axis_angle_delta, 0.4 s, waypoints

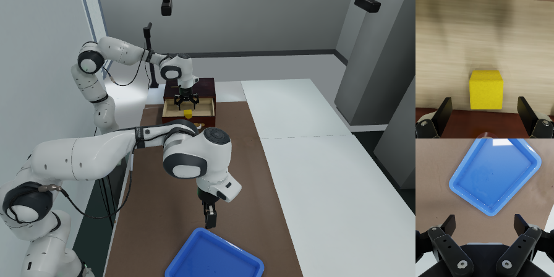R 546 -395 342, -8 -2 -100, 6 -100 1, 88. L 476 476 185, 0 0 -100, 100 5 0, 87. Camera 518 -905 1111, 5 76 -65, 100 -6 0

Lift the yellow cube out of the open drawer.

left position: 0.3 0.0 -4.0; rotation: 0.07 0.74 -0.67 0.2; gripper: 8.7
